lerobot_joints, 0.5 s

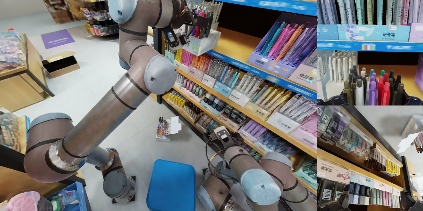R joints 127 -164 136 -113 -128 24, 150 -230 423, 86 -12 -50, 11 99 -5, 88. L joints 25 -98 66 -132 -82 178, 390 -121 827, 53 -80 -29, -83 -55 0, 79. Camera -129 68 966, 65 -4 -76, -9 -100 -3
{"right_j1.pos": 127.1, "right_j2.pos": -163.8, "right_j3.pos": 136.0, "right_j4.pos": -112.8, "right_j5.pos": -127.9, "right_j6.pos": 24.5, "right_grip.pos": 100, "left_j1.pos": 25.1, "left_j2.pos": -98.2, "left_j3.pos": 66.3, "left_j4.pos": -131.8, "left_j5.pos": -82.5, "left_j6.pos": 178.3, "left_grip.pos": 91}

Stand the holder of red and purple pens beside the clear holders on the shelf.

{"right_j1.pos": 127.1, "right_j2.pos": -163.8, "right_j3.pos": 136.0, "right_j4.pos": -112.8, "right_j5.pos": -127.9, "right_j6.pos": 24.5, "right_grip.pos": 100, "left_j1.pos": 26.0, "left_j2.pos": -93.1, "left_j3.pos": 62.0, "left_j4.pos": -132.4, "left_j5.pos": -83.2, "left_j6.pos": 178.6, "left_grip.pos": 45}
